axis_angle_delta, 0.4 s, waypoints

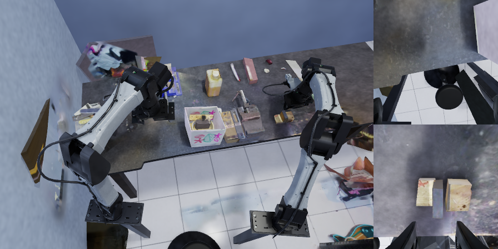R 463 -383 106, 13 4 -99, 23 -97 -1, 35. L 288 164 220, 11 -6 -99, 11 -99 7, 98. Camera -142 26 927, 51 3 -86, 7 -100 0

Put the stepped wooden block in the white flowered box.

right position: 0.0 -0.1 -5.8; rotation: 0.04 -0.99 0.11 0.4; gripper: 3.6
left position: 0.0 0.0 0.0; rotation: -0.17 -0.85 -0.50 0.1; gripper: 9.8
